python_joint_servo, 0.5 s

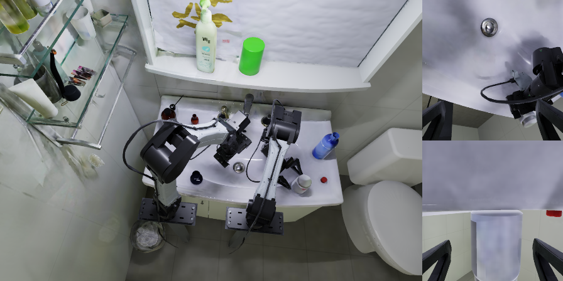R joints -12 156 81 -71 56 -31, 206 -346 38, -63 -71 -31, 75 -66 -4, 88. L joints -38 98 55 -32 11 -86, 245 -77 156, 9 -31 -95, 71 -65 28, 98. Camera -174 -3 1031, 48 3 -88, 10 -100 2
right.servo_j([-0.208, 2.724, 1.412, -1.244, 0.969, -0.544])
right.gripper.move(0.088)
left.servo_j([-0.671, 1.704, 0.959, -0.558, 0.192, -1.504])
left.gripper.move(0.098)

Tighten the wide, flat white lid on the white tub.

right.servo_j([-0.285, 2.701, 1.347, -1.088, 1.026, -0.632])
